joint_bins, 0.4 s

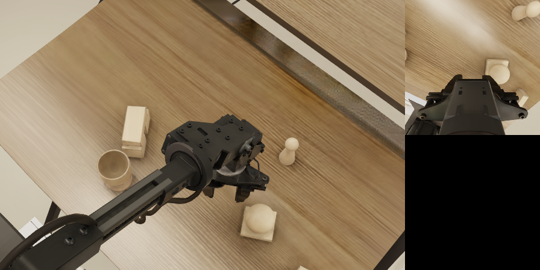R joints 0 2 24 1 65 -34, 280 -3 89, -1 0 -100, 54 -84 0, 29. Camera 85 -139 748, 32 29 -90, 67 -74 0

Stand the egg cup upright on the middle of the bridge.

169 115 140 127 128 151 129
